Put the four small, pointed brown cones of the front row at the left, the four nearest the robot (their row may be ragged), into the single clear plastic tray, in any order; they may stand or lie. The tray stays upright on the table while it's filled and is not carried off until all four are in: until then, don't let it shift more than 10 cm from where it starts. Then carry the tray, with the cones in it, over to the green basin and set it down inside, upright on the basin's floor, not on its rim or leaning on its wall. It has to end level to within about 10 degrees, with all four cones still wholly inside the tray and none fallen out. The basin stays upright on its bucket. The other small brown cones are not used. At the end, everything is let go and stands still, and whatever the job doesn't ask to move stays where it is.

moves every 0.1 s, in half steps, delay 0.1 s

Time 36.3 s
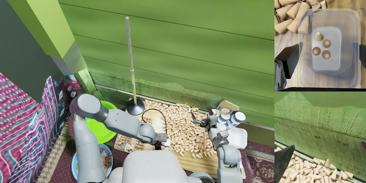C561 R595736356473525593596498529102e611748199 L544787305541591494486499401077e443664323

L500500500500500500505
L500492500
L500482500
L502464500
L502450500
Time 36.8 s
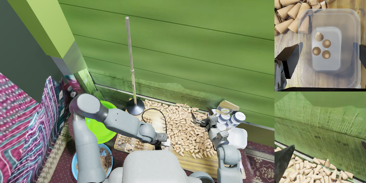C561 R595736356473525593596498529102e611748199 L544784305541591493486499401077e442661321

L504440502e496442478
L502434500e499434472
L502446502
L502460500
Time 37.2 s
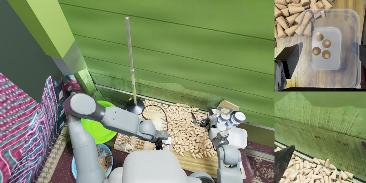C561 R595736356473525593596498529102e611748199 L544773305541591494486499401077e441652318

L502480500
L502492500e507484493
Le508486495
hold
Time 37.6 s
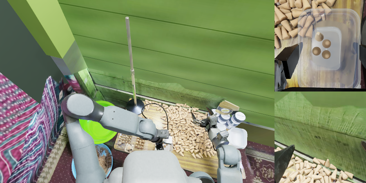C561 R595736356473525593596498529102e611748199 L544770305541591494486500401077e441649316

hold
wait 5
L486496505
L473494511500498500500
L450490525502494500500
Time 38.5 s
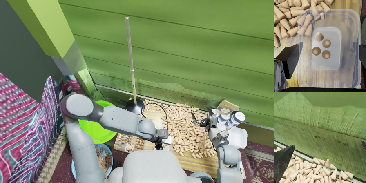C561 R595736356473525593596498529102e611748199 L542770306541591494487499401077e438647313

L433486529e448464459
L409488537500494500500e434458444
L390492547500492502500
L382498550500490502500
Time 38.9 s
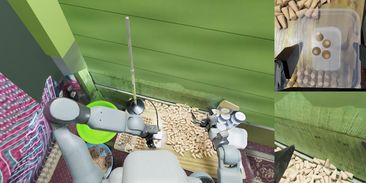C561 R595736356473525593596498529102e611748199 L525767313541591495490499401077e425642304

L382500548502490500500
L382500548500490500500
L382500548500490500500
L381500556502488500500
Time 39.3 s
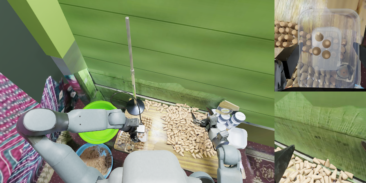C561 R595736356473525593596498529102e611748199 L501767321542591497495499400077e408642291

L379500554500488502500
L379500554500488502500
L379498558502490500500
L379500556502490500500
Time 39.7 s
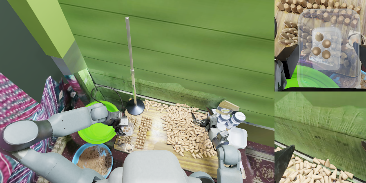C561 R595736356473525593596498529102e611748199 L477767330542591499501499400077e396645278

L377500559502488500500e457532452
L377500557502488500500e460536458
L377500559502488500500
L385512554502488502500
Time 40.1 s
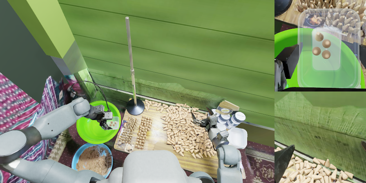C561 R595736356473525593596498529102e611748199 L453767340542591502507499400077e389650271

L389528551502488502500
L415554535500492502500
L436574527
L461588514e496546539
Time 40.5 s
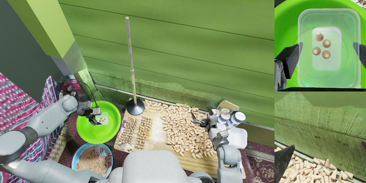C561 R595736356473525593596498529102e611748199 L436776347542591504512500401077e387655272

L473594511e498550540
L484588506
L484584506
L487564507
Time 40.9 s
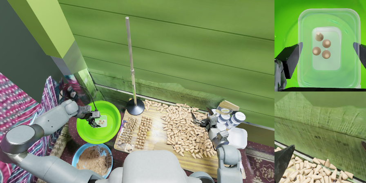C561 R595736356473525593596498529102e611748199 L433794349542591505512500401077e388663279

L488546505
L495522507
L496506504
L499500506
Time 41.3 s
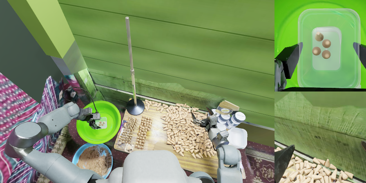C561 R595736356473525593596498529102e611748199 L432800349541591504512499401077e389666283

L499500506
L499500506
L498500504
hold
hold
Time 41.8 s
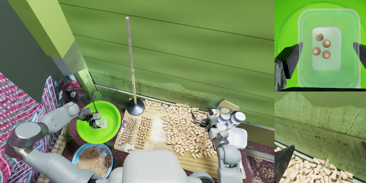C561 R595736356473525593596498529102e611748199 L431800349541591505512500401077e389666284

hold
L500504502
L500508502
L500512500
L500512500
L500512500
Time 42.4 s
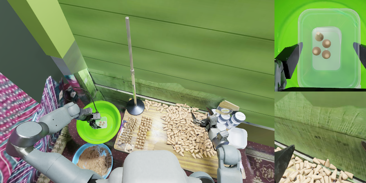C561 R595736356473525593596498529102e611748199 L431802350541591505512500401077e389667284

L500510500
L500510500
L500512500
L500500500
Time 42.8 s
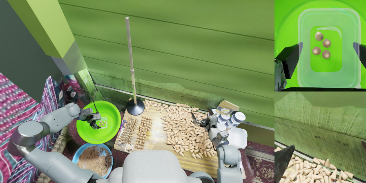C561 R595736356473525593596498529102e611748199 L432803350541591505512500401077e390668285

L500500500
L500500498
hold
hold
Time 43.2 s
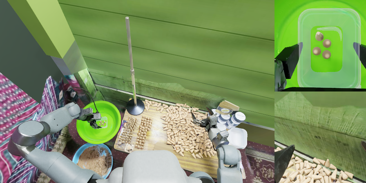C561 R595736356473525593596498529102e611748199 L432803350541591505512500401077e390668285

L500500496500500500514
L500500496500500500513
L500498496500500500523
L498498498500500500516
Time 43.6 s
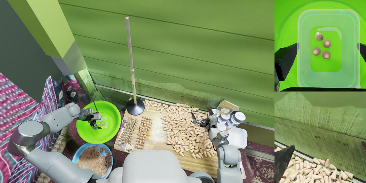C561 R595736356473525593596498529102e611748199 L432803350541591505512500401092e389667285

L498478500500500500510
L498460500
L500430500
L500410498
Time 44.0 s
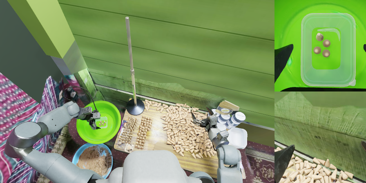C561 R595736356473525593596498529102e611748199 L431795350541591505512500401101e388664281

L502392504
L502384504
L502408504
L502436502e489492467
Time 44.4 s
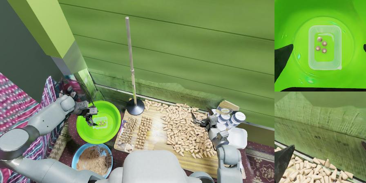C561 R595736356473525593596498529102e611748199 L432774351541591505512500401101e386658272

L502470498e492504481
L502488502
hold
hold
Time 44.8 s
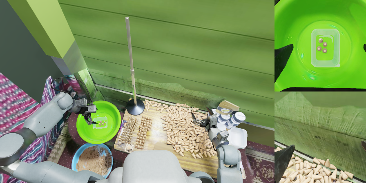C561 R595736356473525593596498529102e611748199 L431771350541591505512500401101e385657269

hold
hold
hold
hold
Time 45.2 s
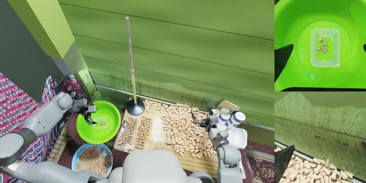C561 R595736356473525593596498529102e611748199 L431771350541591505512500401101e385657269

hold
hold
hold
hold
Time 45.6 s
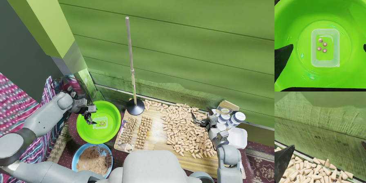C561 R595736356473525593596498529102e611748199 L431771350541591505512500401101e385657269

hold
hold
hold
hold
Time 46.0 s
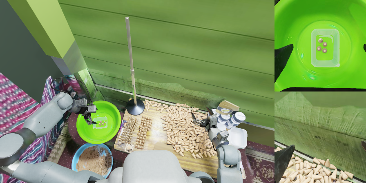C561 R595736356473525593596498529102e611748199 L431771350541591505512500401101e385657269

done
